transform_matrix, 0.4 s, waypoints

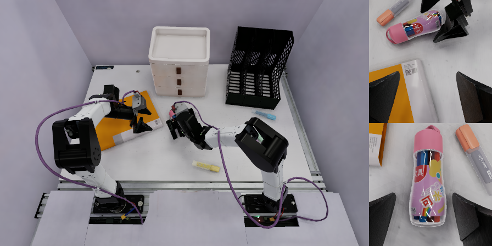R 354 60 29, 74 42 -53, 51 -86 3, 82. L 336 192 107, 13 -89 -43, -99 -15 2, 82. Camera -117 26 853, 51 1 -86, 0 -100 -2
right matrix: 0.440 0.510 0.739 0.354 0.290 -0.860 0.421 0.060 0.850 0.029 -0.526 0.029; gripper: 0.082
left matrix: 0.078 -0.989 0.127 0.336 -0.424 -0.148 -0.893 0.192 0.902 0.016 -0.431 0.107; gripper: 0.082

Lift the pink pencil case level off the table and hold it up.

right matrix: 0.438 0.517 0.736 0.357 0.275 -0.856 0.438 0.059 0.856 0.010 -0.517 0.031
left matrix: 0.079 -0.989 0.126 0.336 -0.424 -0.148 -0.893 0.192 0.902 0.017 -0.431 0.106
